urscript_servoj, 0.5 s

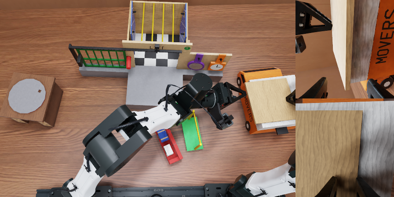R joints -43 102 84 -72 -22 -50, 284 -433 139, 25 25 -93, 16 -96 -22, 22. L joints -52 124 74 33 29 100, 295 -259 136, 13 -96 -25, -3 25 -97, 41. Camera 32 31 893, 33 0 -94, -2 -100 0
servoj([-0.7467, 1.7802, 1.4723, -1.2520, -0.3785, -0.8782]) # right
rq_move(194) # right
servoj([-0.9138, 2.1682, 1.2926, 0.5745, 0.5084, 1.7400]) # left
rq_move(142) # left

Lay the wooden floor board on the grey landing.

servoj([-0.6955, 1.7285, 1.4045, -1.2302, -0.3710, -0.8322]) # right
servoj([-0.9138, 2.1682, 1.2916, 0.5743, 0.5086, 1.7400]) # left
